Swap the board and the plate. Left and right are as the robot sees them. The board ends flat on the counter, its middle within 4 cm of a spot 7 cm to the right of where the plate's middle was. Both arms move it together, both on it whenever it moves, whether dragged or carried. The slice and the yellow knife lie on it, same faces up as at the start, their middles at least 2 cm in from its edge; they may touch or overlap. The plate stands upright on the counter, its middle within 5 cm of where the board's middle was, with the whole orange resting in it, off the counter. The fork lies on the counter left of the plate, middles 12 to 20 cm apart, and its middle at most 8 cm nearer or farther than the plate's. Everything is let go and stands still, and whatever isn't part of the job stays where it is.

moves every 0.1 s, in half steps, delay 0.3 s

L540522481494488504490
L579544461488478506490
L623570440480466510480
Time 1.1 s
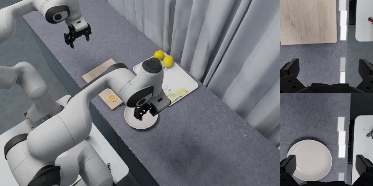C557 R504742379498600500421498439085e412684303 L413743490498600500420499440085e322684416

L651590430474460514490
L665600430470458518480
L669602432468456518490
L669600434468456518480
L667598434468456516490
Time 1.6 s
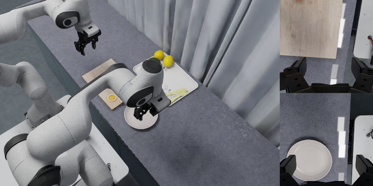C557 R504742379498600500421498439085e412684303 L430752479496600491433491426065e332680422

L663598432470456516480
L661600432470456516489
L661602430470456514480
L661604428470456514489
L659608428470456514491
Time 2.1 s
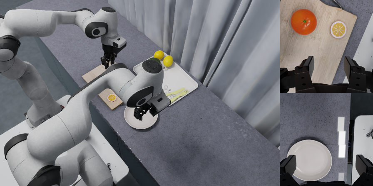C557 R504742379498600500421498439085e412684303 L457770466493596474457473414035e357676437

L659610428470456514500
L653608432470458514500
L649604434472460514500
L609574454478472510500
L570544473486482506500
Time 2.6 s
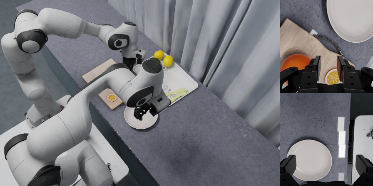C557 R504742379498600500421498439085e412684303 L484789453496590458483457411025e380682451

L538516487490490504500
L520498494494494502500
L512492492494496500500
L506494492494496502500
L502498492496498502500
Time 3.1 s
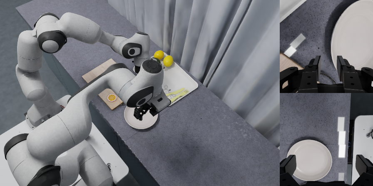C557 R504742379498600500421498439085e412684303 L496799449497587451494451413025e394690457

L500502494
L500502496
L502504496
L502504498
L502504500
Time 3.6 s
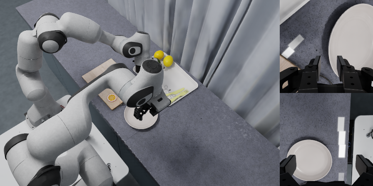C557 R504742379498600500421498439085e412684303 L497797448498586449495449414025e394690457

hold
hold
L500526488
L498550476
L498566466
L499574462
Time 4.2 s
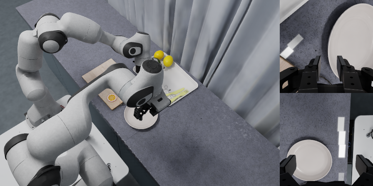C557 R504742379498600500421498439085e412684303 L497798447497586449495449414025e396691457

L494562468
L492548476
L492528486
L492516494
L492510496
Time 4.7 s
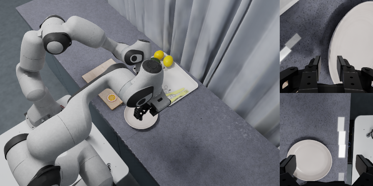C557 R504742379498600500421498439085e412684303 L498809441496585448496448415025e399694458

L492510496
L492510496
L492510498
L492508498502500496475
L494508500502500496475
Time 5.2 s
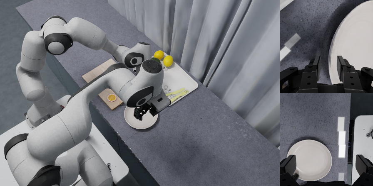C557 R504742379498600500421498439085e412684303 L498811440496585448496448415025e400695458

L492506500502500496476
L492502500502502498491
L492502502502502498494
L492502502502502498494
L492502502502502500494
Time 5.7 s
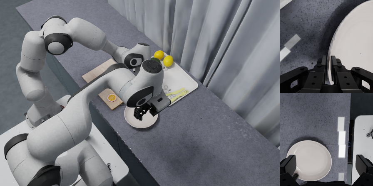C557 R504742379498600500421498439085e412684303 L498811440497585448497448415006e400694458

L492502502
L494504502
L494504502
L496504502
L496504502
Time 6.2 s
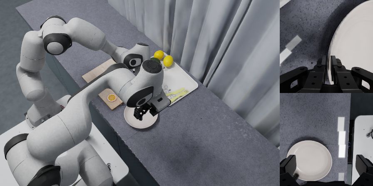C557 R504742379498600500421498439085e412684303 L497811440498586448496448414006e399693457

L496504502
L496504502
L496504502
L496504502
L496504502
L496504502
L496504502
L496476502
L496448502
L494406506
L494366508
L478346532
L463342553
L435378591
L410416623500494502494
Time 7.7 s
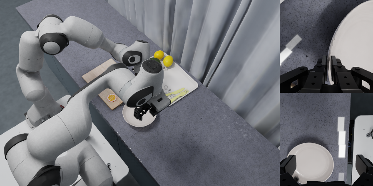C557 R504742379498600500421498439085e412684303 L495800440497586449493449414006e394690455

R517524536500482500490 L388456640
R535546571500466500490 L378478648
R552576609500448500480 L374486644
R564600631496438504489 L376484640
R570616641494434506479 L378482640
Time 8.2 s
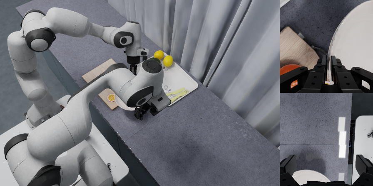C557 R505743382500600501424501435075e415682305 L481786461499586449495449414006e381683454

R576618643492432506489 L378480642504502506494
R580614643494432504480 L378480644504502506494
R580610643494432504490 L378482646504502506494
R580608639494434502480 L378486646502504506494
R580608637494434502489 L378490646502504506494
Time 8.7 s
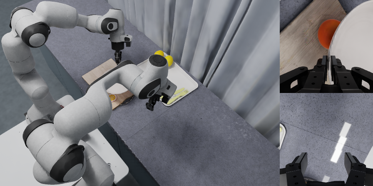C557 R515761405501600502456502410054e432677318 L459787488500585448495448415006e373680457

R580612637496434502480 L380494648502504506494
R580616637496434502489 L384500652502504508494
R578620637496434500490 L388510656502504508494
R576622639496436500500 L392520660500504510494
R572620635496438500500 L392528664500504510494
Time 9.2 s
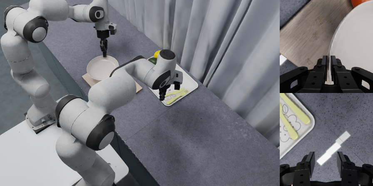C557 R527779429500600501495501400024e453678341 L435788513502586449495449414006e370681462

R570616629496440500500 L392532664498504510494
R555584593496458500500 L392532666498504510494
R539554557496474500500 L390532666498504510494
R526526528498486498500 L398540655498504512494
R516506510498492498500 L406546643498504512494
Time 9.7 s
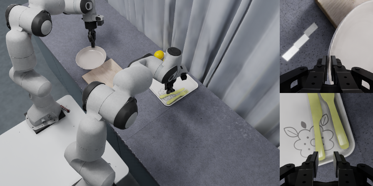C557 R537799450499600501531501405023e468688360 L414794539503586450494450414006e370686474

R508500504498494498500 L434552605496504512494
R506502500498494498500 L461554571496504512494
R504506498 L481544544496504510494
R502506498 L492532528498504510494
R500506498 L494518526500504508494
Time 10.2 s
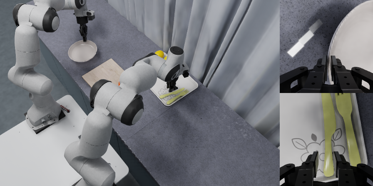C557 R540801454500600501536501407023e473693366 L399804559502586450495450414006e371694487

R500506498 L496510524502504508494
R500506498 L496506524502502508494
R502506498 L496506524502502508494
L496504522502502508494
L496502522500502508494
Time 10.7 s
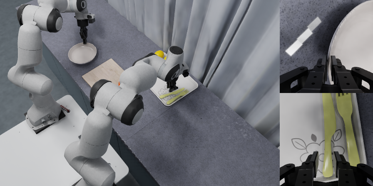C557 R540801454501600500537500407023e473693366 L398810560501586448495448414006e373698492

L496502522502502508494
R500496502 L496502522502502508494
R500498502 L496502522502502508494
L496502522502502508494
L496502522500502508494
L498500518500502506494
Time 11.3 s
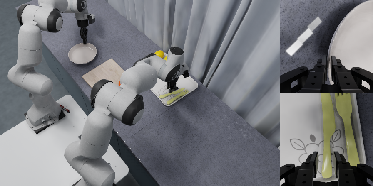C557 R541802454500600500537500407023e473693366 L398810560501586448495449414006e373699492

L500498512
L500496506
L498496500
L498496498
L498496494
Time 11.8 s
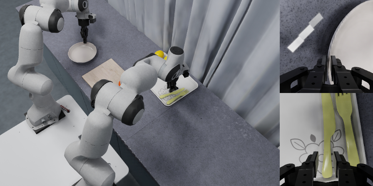C557 R541802454500600500537500407023e473694366 L398811563497586449494449414006e374700494

L498496494
L500496494
L500496494
L500496494
L500496496
L500496496
L500496496
L500496496
L500496496
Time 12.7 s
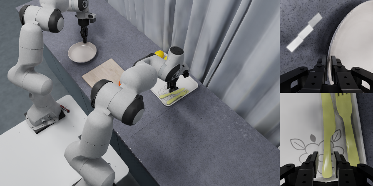C557 R541802454500600500537500407023e473694366 L398811563497586449495448414006e374701494

L500496496
L500496496
L500498496
hold
hold
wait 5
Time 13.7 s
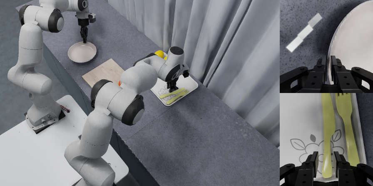C557 R541802454500600500537500407023e473694366 L397810563497586448495448415006e373701494

hold
R502512502
R506526502500502500500
R506544502 L500500504502498500517
R506556504 L500500504502498500517
R506546506 L500478516500500500517
R506530506 L502456528500500500507
R506512506 L501436540
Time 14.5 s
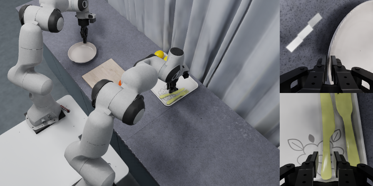C557 R540806453499600499537499407023e474695367 L398810563497586449495449414016e373700494

R506500506 L499424550
R506494504 L526440500504510498509
R504496502 L551462449510518496509
L580480391514528492517
L600488351518536490509
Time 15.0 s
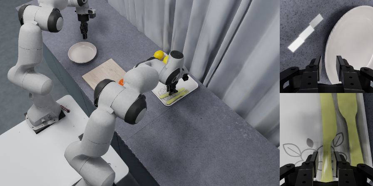C557 R541810454499600499537500407023e476697368 L399800567498587450495450413023e373698491

L602488329520540490517
R496500496 L597486323522540490510
R496500496 L589484327522538488518
R496500496 L584484333522536488510
R496500496 L582486339522534488518
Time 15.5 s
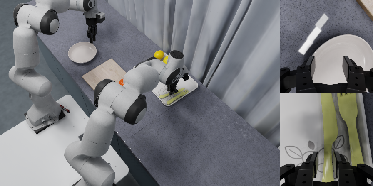C557 R542810455500600500537500407023e476697368 L419797545494592460475460412049e373688476

R496500496 L584488345524534488509
R496500498 L588488347524534490517
L590488349524536490509
L592486351524536490518
L594486353524534488510
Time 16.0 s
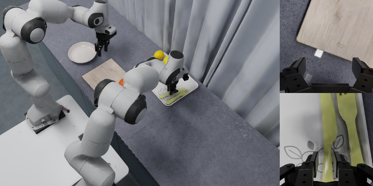C557 R541810454500600500536500407023e476697368 L438795514494597475452475416067e368679456

L596486357522534488509
L598488357522534488500
L596498367522532490500
L594508373520532490500
L565510419514522494500
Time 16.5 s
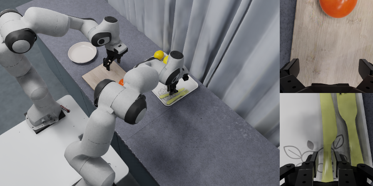C557 R541810454500600500536500407023e476697368 L458792484497600491432491427085e364676444

L539512463506512496500
L518512502
L510514520
L510514520
L510512518
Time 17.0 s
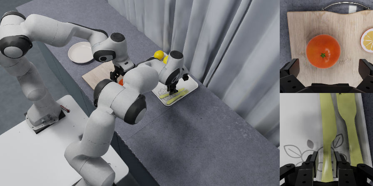C557 R541810454500600500536500407023e475696368 L469791466501600500422501438085e365676440

L510512514
L510508508
L510502504
L510498500
L508494500
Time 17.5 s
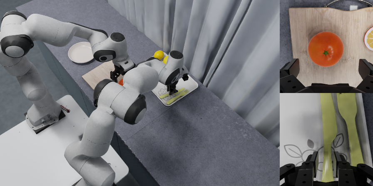C557 R541810454500600500536500407023e475696368 L468793468501600500423501437085e366676441

L504494500
hold
L496498498
L494500498
L494500498
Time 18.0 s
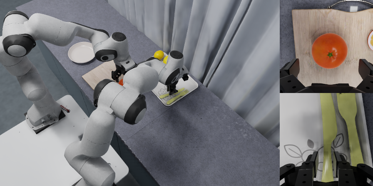C557 R541810454500600500536500407023e475696368 L470793468502600500422501437085e367677442

L496500498
hold
hold
hold
R502510500 L502530498
R502520500 L504560496
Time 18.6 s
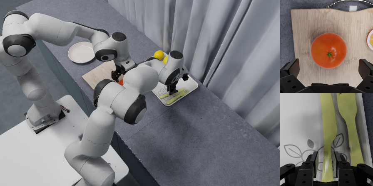C557 R541810454500600500536500407023e475696368 L470793468501600500422500437085e369677443

R502524500 L504598496
R504528500 L506628494
R506528502 L504604492
R506528504 L502568492
R508528506 L504530494500494498500
R508526506 L504504498504494496500
R508522506 L504494500504494496500
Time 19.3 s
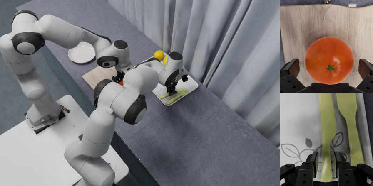C557 R540812453500600500537500407023e475696368 L470810468499600499421498439085e375679447

R508520506 L504494500504494496500
R508516506500502500477 L502494498502494496460
R508514506500502500477 L500494496502496498460
R508514506500500500478 L498496496502498498460
R508514506500500500485 L494498496500500500460
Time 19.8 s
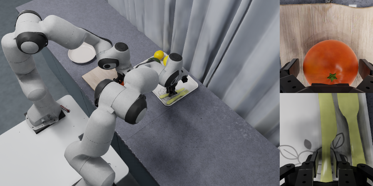C557 R540814453500600500536500407022e476697369 L471811468500600499422500438084e378680448

R508514506500500500485 L492502498500500500460
R508514506500500500485 L492502500500500500460
R508514506 L494500500500500500460
R506514504
R506514504
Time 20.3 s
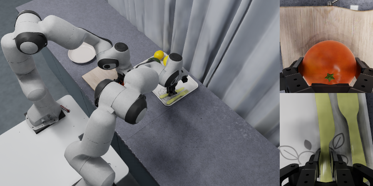C557 R541813453500600500536500407016e476697369 L471811468501600500422500437067e377680447

R506514504
R506514504
R506514502
R506514502
R506514502
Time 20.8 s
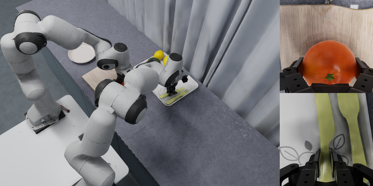C557 R541814454500600500536500407016e476697369 L470810468501600500422501437067e375679446

R506514502
R504514502
R504514502
R504514502
R504514502
R504514502 L502472502
R504514502 L502444502
R504486502500498500490 L474422526
R504458502500494500490 L447408549
R480426506498490500490 L409430583
R454396509498486502490 L378458606
R396404512498482502490 L356486618
R350422514498478502490 L348502616494502500490
R316450509498478502490 L352506612494502500490
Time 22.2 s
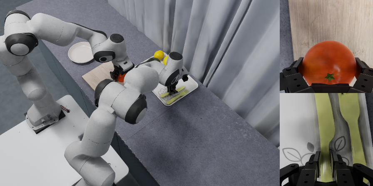C557 R541810456501600500538500407016e474696368 L462797479501600503423502437067e366677443

R298474501496480502490 L360504610494502498490
R300484495496482500490 L366502610
R308486497498484500490 L370502614
R316484497500484498490 L370502616
R320482499500484498490 L370504620
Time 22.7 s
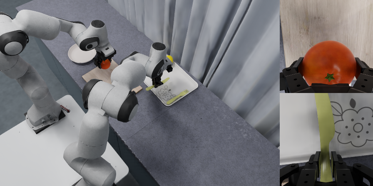C557 R511803463499600499549500413016e465690366 L434798504499600501423500436067e355675441

R322482499502484498490 L368504622
R322482501502484498490 L366504626502506502490
R330488502502486496490 L380518616502506502490
R338494500500486496490 L394534608502506504490
R384508494500490496490 L433554581500506504490
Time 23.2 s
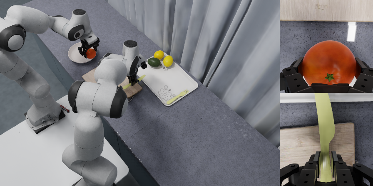C557 R475803468498600499558500419016e455686365 L409798526502600499424501435067e351675443

R426522491500492498490 L463572557500506506490
R472528488 L489572536498508506490
R500532488 L504566524498506506490
R508528490 L506552518498506504490
R508522492 L508538518498506504490
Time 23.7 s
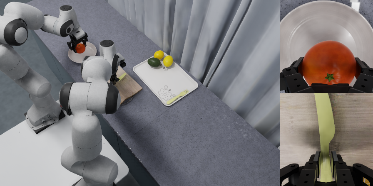C557 R452806470500600500564500423016e450686366 L394804538503600501424503435067e351676448

R506516492 L508528516498506502490
R504514492 L510524514
R504508492 L510520514
R504506490 L510516514
R504506490 L510514512
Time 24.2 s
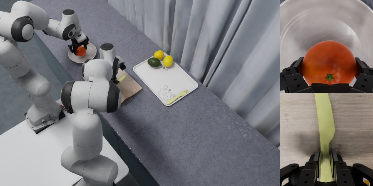C557 R452811470500600500564500423016e450687368 L394811539501600501423501436067e355676453

R504506490 L510514512
R504504490 L510512512
R504504490 L510512512
R504504490 L510512512
R504504490 L510510508
R504504490 L508506506
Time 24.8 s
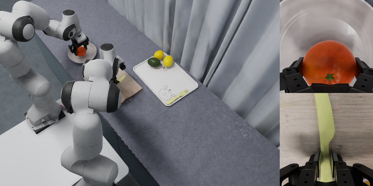C557 R452811470500600500564500423016e450687368 L394811539501600501423501437067e356677454

R504504490 L504502502
R504504490
R504504490 L500496496
R504504490 L498496494
R504504490 L498496496
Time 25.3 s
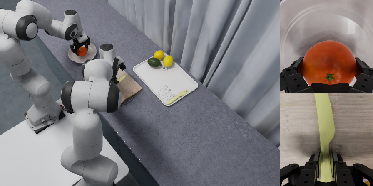C557 R452811470500600500564500423016e450687368 L395813541500600500422500438067e358677457

R504504490 L498496496
R504504490 L498496496
R504504490 L498496496
R504504490 L498496496
R504504490 L498496494
R504504490 L498496496
R504504490 L498496496
R504504490 L498496496
R504504490 L498498494
R504504490 L498498494
R504504490 L498500494
R504504490 L498500496
R504504490
R504504490
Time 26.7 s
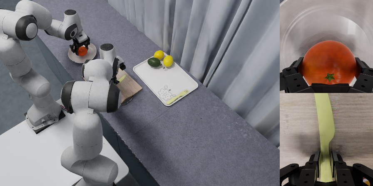C557 R452811470500600500564500423016e450687368 L395813541501600500422501437067e358677456

R504504490
R504504490
R504500490 L500498502
R504496490
R504496490498502500514 L500498502500500500518
R504494490498502500513 L500498502500500500518
R504454490498502500513 L500462502500500500518
R504412490500500500506 L500428502500500500513
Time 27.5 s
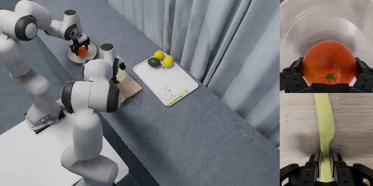C557 R452811470500600500564500423016e450687367 L395813540501600500422501437067e357677455

R518408476500526500500 L500396502
R531412458500550500500 L498376506
R541432439498572502494 L528406468
R547454425498582504494 L559444431504498504500
R547468417498586506491 L588502397504496506500
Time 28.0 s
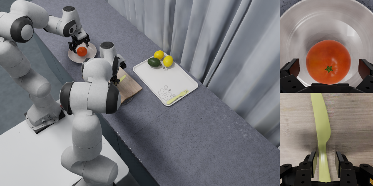C557 R455804469502600501556500417028e449685364 L396802540502600498422501437084e354676450

R545472417498586506500 L604546373502496508500
R543474421500588506494 L604576371502496506500
R541474425502588504500 L600588381504496504500
R541478427504588504494 L567568425504494502500
R541480427504588504500 L539546463
